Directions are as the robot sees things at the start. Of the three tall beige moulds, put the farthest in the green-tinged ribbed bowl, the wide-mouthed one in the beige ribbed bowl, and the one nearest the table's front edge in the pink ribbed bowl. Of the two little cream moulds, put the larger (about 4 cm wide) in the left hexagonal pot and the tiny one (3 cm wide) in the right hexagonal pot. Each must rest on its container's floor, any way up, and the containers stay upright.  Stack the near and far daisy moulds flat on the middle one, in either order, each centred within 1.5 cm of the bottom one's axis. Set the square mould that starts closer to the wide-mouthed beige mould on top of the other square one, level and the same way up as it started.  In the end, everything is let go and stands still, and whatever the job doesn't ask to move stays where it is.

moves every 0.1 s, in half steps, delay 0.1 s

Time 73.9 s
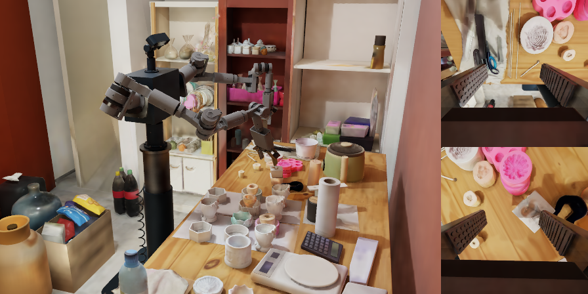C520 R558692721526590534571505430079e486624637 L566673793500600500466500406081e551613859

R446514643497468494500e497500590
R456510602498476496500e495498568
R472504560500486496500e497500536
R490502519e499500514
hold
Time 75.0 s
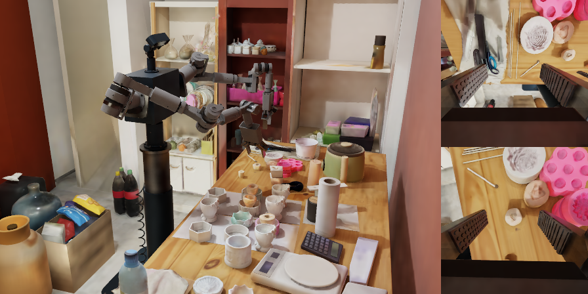C520 R550697743524590536583500444063e485625655 L566673793500600500466500406081e551613859

R502528502
R500528502
R500528500
R500522500e500496502
R500522500e502494500
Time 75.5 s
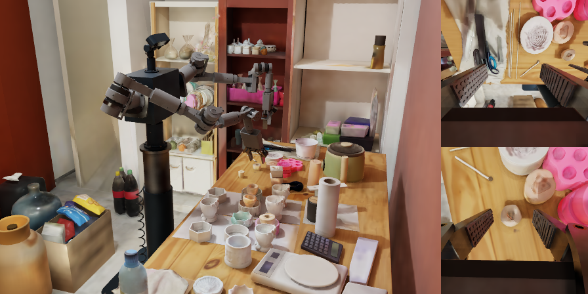C520 R550705743524590536583501444063e484627657 L566673793500600500466500406081e551613859

R502524498
R500522500
R498520500
R498514500
R500512500
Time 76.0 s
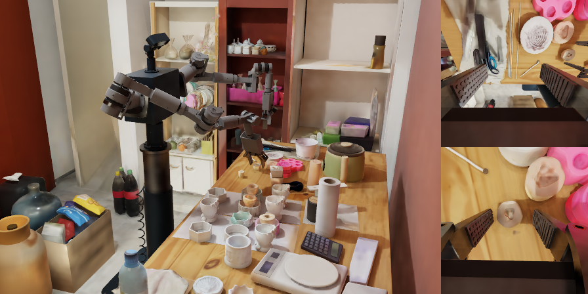C520 R550709743524590536583500444063e484627658 L566673793500600500466500406081e551613859

R500506500500500500460
R498502502500500500460
R500502500500500500469
R500500500500500500483
R500500500500500500483
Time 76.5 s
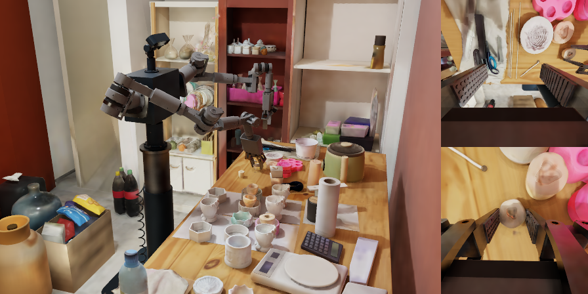C520 R550710743524590536583500444041e484628658 L566673793500600500466500406081e551613859

R500500500500500500483
R500490500
R500480500
R500466500
R502452500e513466487
R502470500e511474491
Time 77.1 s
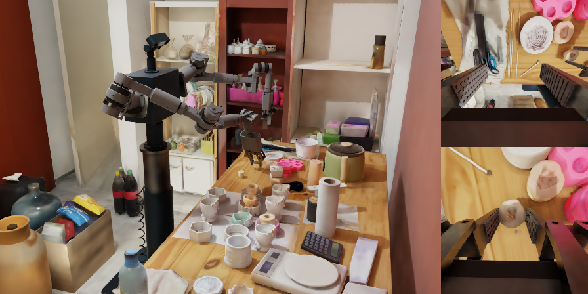C520 R549705744523590536583500445041e484626658 L566673793500600500466500406081e551613859

R504490498
hold
hold
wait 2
R499500490500498500490e501504488
R497498468502494502490e502510462
